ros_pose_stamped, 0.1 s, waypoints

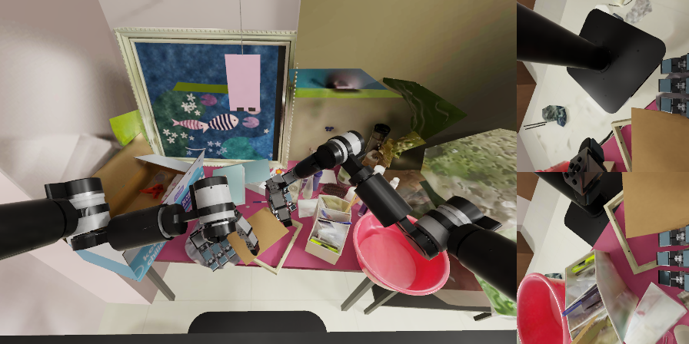R 482 -107 138, -74 -39 -55, -66 26 71, 114, tips -111 -40 144, -160 -172 130, -135 -195 131, -108 -213 123. L 353 43 143, -55 -64 -54, -5 67 -74, 114, tips -112 42 144, -161 174 129, -135 195 129, -109 215 121. Base. Camera 43 0 842, 68 -1 -74, -1 -100 0
right_pose: {position: {x: 0.4816, y: -0.1070, z: 0.1382}, orientation: {x: 0.594, y: -0.649, z: -0.123, w: 0.460}}
right_gripper: {position: 0.1140}
right_thumb: {thumb_x: -0.1114, thumb_y: -0.0402, thumb_z: 0.1443}
right_index: {index_x: -0.1602, index_y: -0.1719, index_z: 0.1295}
right_middle: {middle_x: -0.1352, middle_y: -0.1945, middle_z: 0.1313}
right_ring: {ring_x: -0.1084, ring_y: -0.2130, ring_z: 0.1233}
left_pose: {position: {x: 0.3532, y: 0.0434, z: 0.1432}, orientation: {x: -0.094, y: -0.871, z: 0.396, w: 0.274}}
left_gripper: {position: 0.1140}
left_thumb: {thumb_x: -0.1116, thumb_y: 0.0419, thumb_z: 0.1438}
left_index: {index_x: -0.1606, index_y: 0.1739, index_z: 0.1293}
left_middle: {middle_x: -0.1347, middle_y: 0.1951, middle_z: 0.1289}
left_ring: {ring_x: -0.1092, ring_y: 0.2154, ring_z: 0.1214}
base: {forward: 0.0000, left: 0.0000, turn_left: 0.000}

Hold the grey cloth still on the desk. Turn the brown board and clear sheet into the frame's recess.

right_pose: {position: {x: 0.4932, y: -0.1156, z: 0.1346}, orientation: {x: 0.619, y: -0.626, z: -0.105, w: 0.463}}
right_thumb: {thumb_x: -0.1118, thumb_y: -0.0404, thumb_z: 0.1442}
right_index: {index_x: -0.1606, index_y: -0.1723, index_z: 0.1293}
right_middle: {middle_x: -0.1357, middle_y: -0.1951, middle_z: 0.1310}
right_ring: {ring_x: -0.1089, ring_y: -0.2136, ring_z: 0.1230}
left_pose: {position: {x: 0.3534, y: 0.0244, z: 0.1393}, orientation: {x: -0.061, y: -0.874, z: 0.408, w: 0.258}}
left_thumb: {thumb_x: -0.1115, thumb_y: 0.0414, thumb_z: 0.1440}
left_index: {index_x: -0.1605, index_y: 0.1738, index_z: 0.1301}
left_middle: {middle_x: -0.1354, middle_y: 0.1961, middle_z: 0.1298}
left_ring: {ring_x: -0.1088, ring_y: 0.2149, ring_z: 0.1217}
base: {forward: 0.0000, left: -0.0001, turn_left: 0.000}
